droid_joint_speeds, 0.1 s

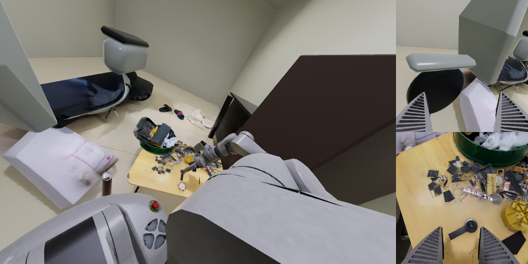R joints -124 -42 67 -136 37 -65 41, 209 -490 101, 33 11 -94, 27 -96 -2, 61. L joints 122 -17 -12 -166 -19 28 -14, 347 259 234, 94 -3 -34, 9 -94 32, 119. Base. Head -52 45. Camera 38 -29 653, 39 -77 -51, -66 -62 43

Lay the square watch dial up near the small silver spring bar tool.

[0.36, -0.43, 0.00, 0.74, 0.08, 0.01, 0.12, 0.48, 0.00, 0.00, 0.00, 0.00, 0.00, 0.00, 0.00, 0.01, 0.000, 0.000, 0.00, 0.00, 0.00]
